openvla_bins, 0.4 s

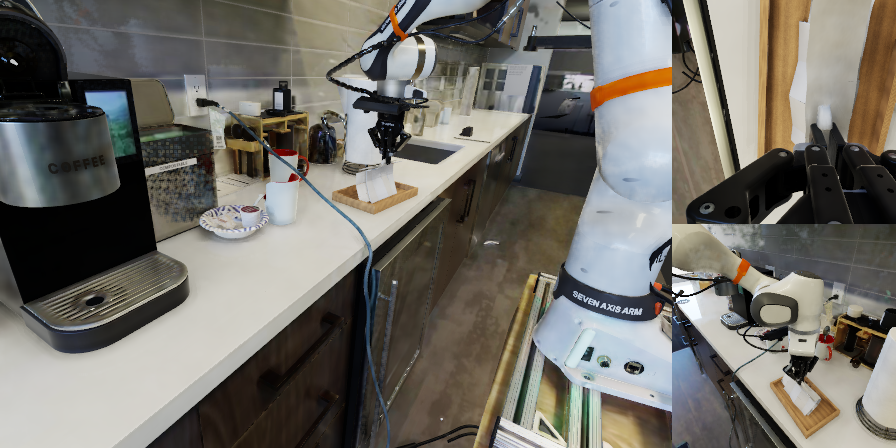R 145 -185 1058, -4 91 42, -78 -29 55, 9. Camera 375, 6 -91 -41

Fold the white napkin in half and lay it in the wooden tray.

117 136 141 128 128 128 1
